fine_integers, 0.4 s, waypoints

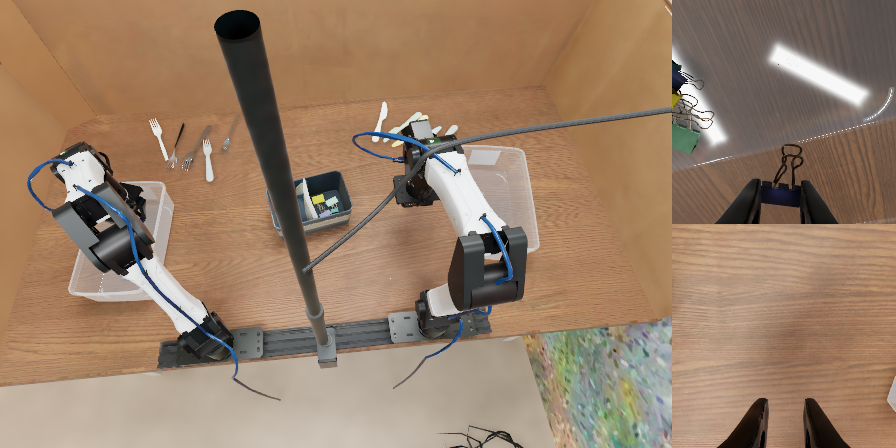R 268 -232 164, 16 0 -99, 0 -100 0, 19. L 325 454 102, -1 -4 -100, 94 -35 1, 20. Camera -188 -23 965, 46 -2 -89, -9 -100 -2
26829,-23178,16421,31284,54,2452,1916,32541,45435,10189,25617,17690,-475,2049

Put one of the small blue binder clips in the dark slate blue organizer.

26837,-23187,16409,31307,126,2403,1940,32143,45473,12989,26027,18073,591,1505
